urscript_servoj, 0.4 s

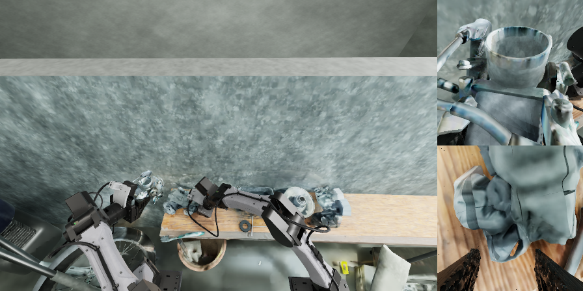R joints 55 134 102 -31 -9 -18, 294 158 16, 13 45 -88, 96 -27 0, 50. L joints 48 53 54 -64 57 56, 227 351 249, 78 -38 -49, -42 -91 4, 54. Camera -88 40 869, 68 5 -73, 4 -100 -2
servoj([0.9604, 2.3456, 1.7817, -0.5409, -0.1558, -0.3080]) # right
rq_move(119) # right
servoj([0.8419, 0.9318, 0.9481, -1.1138, 0.9967, 0.9818]) # left
rq_move(108) # left

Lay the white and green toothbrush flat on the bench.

servoj([0.9566, 2.3538, 1.7889, -0.5311, -0.1669, -0.3146]) # right
rq_move(217) # left
